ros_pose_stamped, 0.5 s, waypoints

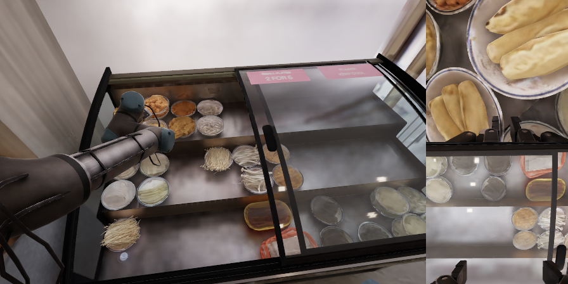R 373 -471 616, 47 -1 -88, 1 100 -1, 87. L 815 348 239, 31 31 -90, -63 -63 -44, 17. Camera 135 52 923, 67 -8 -74, -12 -99 0
right_pose: {position: {x: 0.3734, y: -0.4710, z: 0.6161}, orientation: {x: 0.005, y: 0.970, z: -0.005, w: 0.243}}
right_gripper: {position: 0.0869}
left_pose: {position: {x: 0.8149, y: 0.3478, z: 0.2393}, orientation: {x: -0.900, y: 0.372, z: -0.086, w: 0.210}}
left_gripper: {position: 0.0167}

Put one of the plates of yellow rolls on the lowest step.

right_gripper: {position: 0.0876}
left_pose: {position: {x: 0.8168, y: 0.3473, z: 0.2397}, orientation: {x: -0.900, y: 0.372, z: -0.086, w: 0.210}}
left_gripper: {position: 0.0004}
